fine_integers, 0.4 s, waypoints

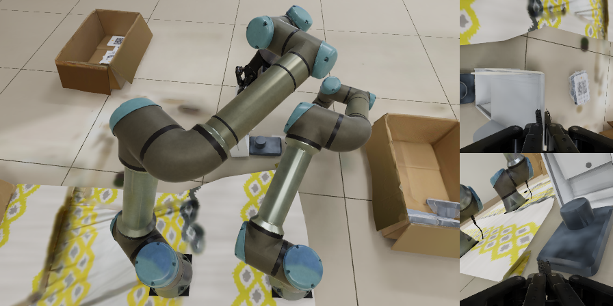R 556 -259 36, -69 65 -31, 71 52 -47, 0. L 558 -31 350, 1 50 -87, 3 87 50, 2. Camera -126 -11 1005, 54 2 -84, 2 -100 -1
55619,-25901,3580,-11296,-15193,-1577,39,55764,-3072,34969,576,30331,8049,243

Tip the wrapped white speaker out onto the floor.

55736,-26694,3730,-11223,-15253,-1511,10,55848,-733,35001,577,30474,7463,3
